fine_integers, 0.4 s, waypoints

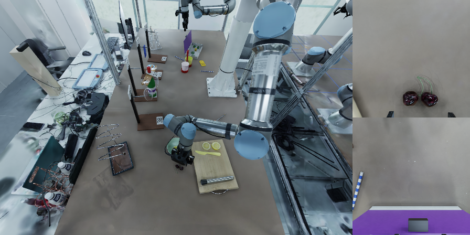R 348 -652 241, -12 3 -99, -29 -96 0, 55. L 365 765 54, 7 19 -98, 93 -38 0, 71. Camera 403 1107 996, 1 -59 -80, -100 -4 2
34836,-65157,24119,-30862,4515,1887,5461,36522,76457,5352,-25034,-16814,-2536,7100

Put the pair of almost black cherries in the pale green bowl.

34844,-65143,24113,-30861,4523,1888,5445,37298,78211,2152,-25437,-16263,-2577,7156
